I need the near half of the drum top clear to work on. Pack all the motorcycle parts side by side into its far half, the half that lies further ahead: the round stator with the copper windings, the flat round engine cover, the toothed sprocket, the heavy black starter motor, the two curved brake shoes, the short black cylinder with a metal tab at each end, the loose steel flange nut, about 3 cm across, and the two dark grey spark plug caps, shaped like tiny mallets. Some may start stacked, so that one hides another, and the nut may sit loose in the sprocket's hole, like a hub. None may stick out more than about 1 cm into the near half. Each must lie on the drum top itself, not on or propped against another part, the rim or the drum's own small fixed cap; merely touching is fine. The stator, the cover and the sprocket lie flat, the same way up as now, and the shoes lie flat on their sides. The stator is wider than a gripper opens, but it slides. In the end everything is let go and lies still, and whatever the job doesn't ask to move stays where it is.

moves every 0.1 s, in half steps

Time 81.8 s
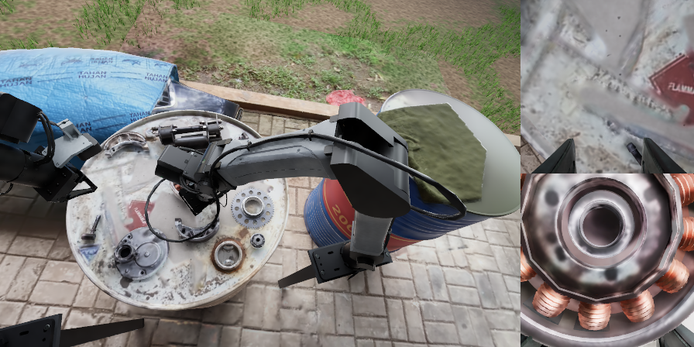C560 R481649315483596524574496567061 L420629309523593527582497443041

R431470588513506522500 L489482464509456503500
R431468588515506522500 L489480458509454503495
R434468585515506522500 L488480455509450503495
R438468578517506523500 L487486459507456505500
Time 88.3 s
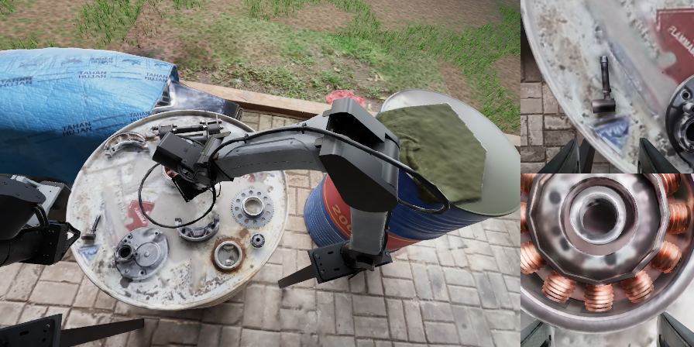C560 R475648324474591532577499564061 L420629283503592539600500492037

R499504497
R498504499
R500504500
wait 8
R503502499
R506498494
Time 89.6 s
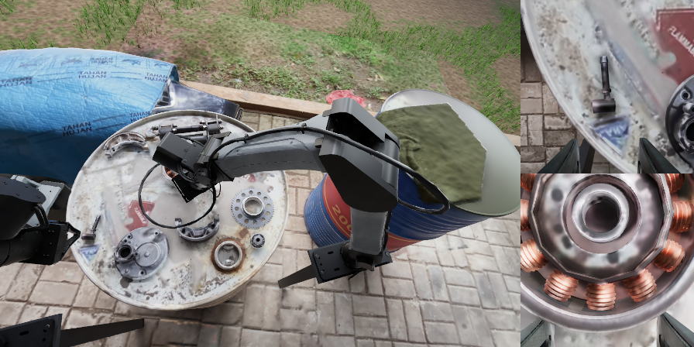C560 R475648324475592531577500564061 L420629283503592539600500492037

R510492489
R514468484
R516442478
R523414470
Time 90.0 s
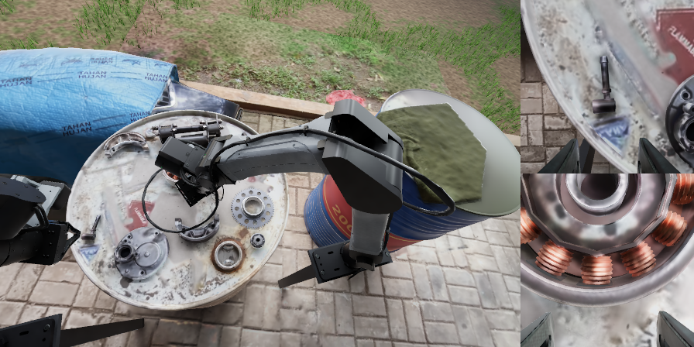C560 R478647321477592530576498565061 L420629283503592539600500492037

R529396466502500505500
R526418475
R543442469502500501500
R560460462501500498500
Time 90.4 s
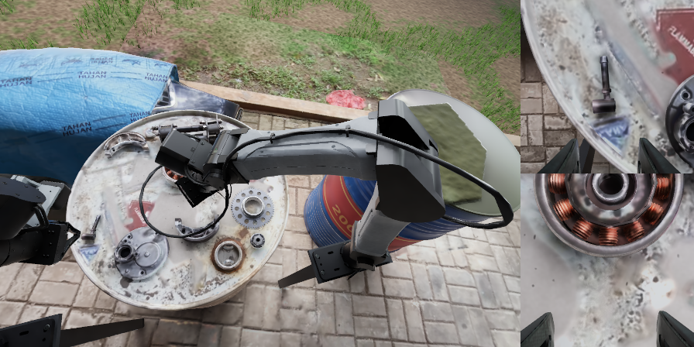C560 R481637316474592529574499568061 L420629283503592539600500492037

R562466458501498498500
R560460456501496503500
R560464456502496505500
R571472451502494505500
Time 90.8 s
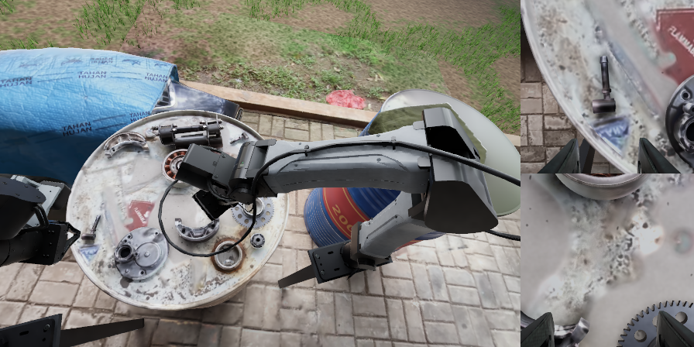C560 R492634307474593528570498571061 L420629283503592539600500492037

R551476465
R549476464502496505500 L499510508
R551478463502496505500 L497518514
R566480451501494503500 L495528521500498500500
